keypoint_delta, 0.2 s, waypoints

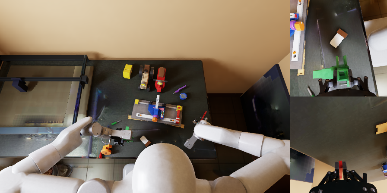R 334 1136 343, 23 89 39, -85 -2 53, 7. L -119 1073 240, 53 85 3, -9 10 -99, 23. Camera 1191, 0 91 42, 100 0 0

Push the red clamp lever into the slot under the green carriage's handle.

R482485507485506494497505488 L495504490510493536506494490
